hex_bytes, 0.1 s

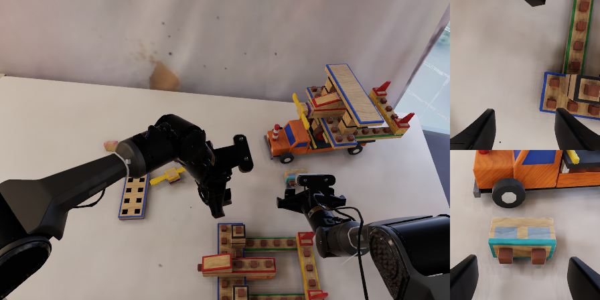R 206 689 405, -4 52 85, 100 1 4, 70. L -3 573 329, 31 95 11, 16 6 -99, 49. Camera 733, 0 79 61, 100 0 0

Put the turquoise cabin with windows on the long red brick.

7FB7FE7FE8008008004B5800800800800800800813
